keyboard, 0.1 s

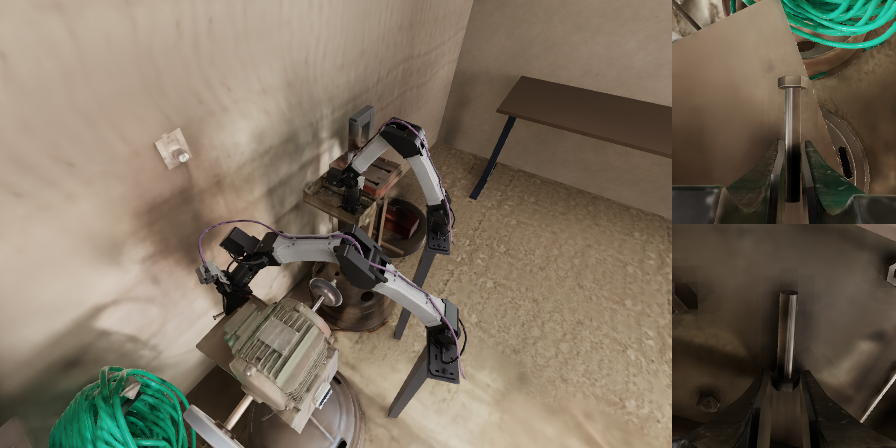R 64 902 906, 10 94 34, 97 -1 -25, 14. L -308 759 378, -63 51 -59, -60 16 78, 8. Camera 1834, 0 73 68, 100 0 0

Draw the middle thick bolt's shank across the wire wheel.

R> x14 L> d2 f2 s2 l1 x8
